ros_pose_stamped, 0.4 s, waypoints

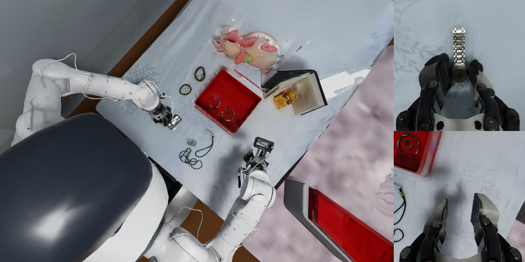R 408 -291 153, 57 21 -79, 35 -94 0, 36. L 277 120 17, -5 -43 -90, -99 10 0, 29. Camera 226 -116 1102, 10 8 -99, 64 -77 0
right_pose: {position: {x: 0.4079, y: -0.2908, z: 0.1526}, orientation: {x: -0.932, y: -0.166, z: -0.318, w: 0.057}}
right_gripper: {position: 0.0356}
left_pose: {position: {x: 0.2767, y: 0.1197, z: 0.0167}, orientation: {x: 0.654, y: -0.723, z: 0.149, w: 0.166}}
left_gripper: {position: 0.0286}

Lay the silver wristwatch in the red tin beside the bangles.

right_pose: {position: {x: 0.4078, y: -0.2908, z: 0.1524}, orientation: {x: -0.932, y: -0.166, z: -0.318, w: 0.056}}
right_gripper: {position: 0.0354}
left_pose: {position: {x: 0.2783, y: 0.1189, z: 0.0616}, orientation: {x: 0.651, y: -0.725, z: 0.153, w: 0.165}}
left_gripper: {position: 0.0000}
